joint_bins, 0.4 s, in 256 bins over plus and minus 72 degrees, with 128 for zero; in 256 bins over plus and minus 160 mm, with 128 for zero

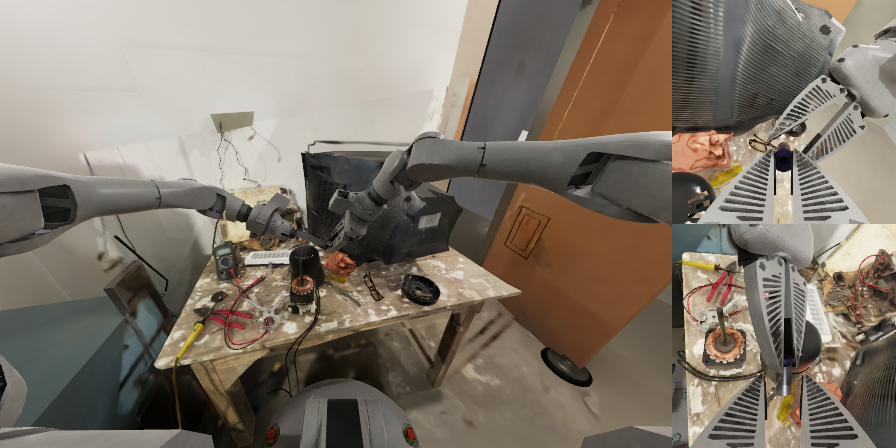R joints 30 -45 -95 -109 55 -47 30, 435 38 227, 30 51 -81, 95 -8 30, 42. L joints -28 59 112 -82 -88 24 -55, 434 71 235, 11 -87 -48, -84 -33 42, 19. Base. Camera -121 26 589, 89 -1 -45, 0 -100 1

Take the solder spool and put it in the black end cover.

127 129 128 129 127 129 128 71 130 128 124 128 125 135 130 31 128 128 128
